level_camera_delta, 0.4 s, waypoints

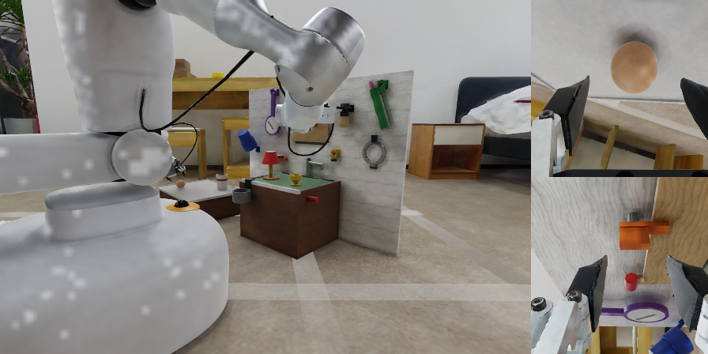R 166 -21 1066, 27 0 96, 0 100 0, 41. L -442 277 1429, 9 74 66, -95 27 -17, 66. Camera 448, 0 18 98, 100 0 0

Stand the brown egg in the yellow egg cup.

R500500500500500500501 L501531531501498501499
